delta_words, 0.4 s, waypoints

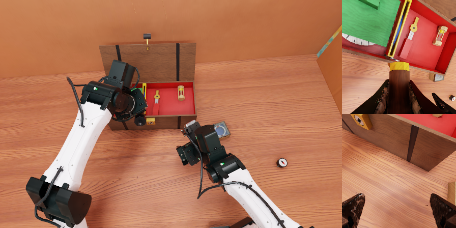R 57 784 259, -36 76 54, 85 4 52, 82. L -116 688 350, 24 92 32, 88 -34 34, 26. Camera 909, -1 90 43, 100 1 0

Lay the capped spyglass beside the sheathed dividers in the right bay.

R right 97 down 3 away 45 tipnear 15 cw 8 tipright 8 open 6 L right 57 down 3 away 84 tipaway 25 cw 10 tipleft 16 close 26
